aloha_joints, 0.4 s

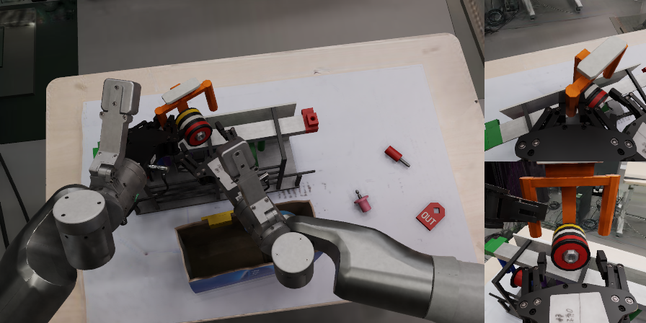R joints 51 39 -82 -111 64 4 -45, 514 4 246, 88 43 -20, 44 -90 1, 62. L joints -41 32 41 -114 -93 46 55, 532 63 296, 78 -34 -53, -32 -94 14, 14. Camera 175 -16 1030, 35 -5 -93, -13 -99 0
[-0.715, 0.563, 0.715, -1.992, -1.620, 0.805, 0.957, 0.20, 0.889, 0.684, -1.425, -1.939, 1.111, 0.062, -0.787, 0.89]

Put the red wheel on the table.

[-0.715, 0.563, 0.715, -1.992, -1.620, 0.805, 0.957, 0.00, 0.895, 0.650, -1.424, -1.897, 1.109, 0.060, -0.785, 0.82]
